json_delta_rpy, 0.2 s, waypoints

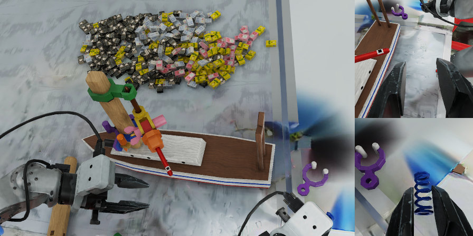R 225 -284 35, 60 -62 -51, -74 -67 -5, 17. L 204 8 177, 16 -83 -53, -99 -16 -5, 29. Camera 0 -198 717, 53 25 -81, 14 -97 -21

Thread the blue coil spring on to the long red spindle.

{"right": {"position": {"x": 5.8, "y": 33.9, "z": 15.6}, "rotation": {"roll": 5.7, "pitch": -3.4, "yaw": 10.4}, "grip": 0.00}, "left": {"position": {"x": 6.4, "y": -2.1, "z": 6.2}, "rotation": {"roll": 11.3, "pitch": 3.5, "yaw": -4.1}, "grip": 0.36}}
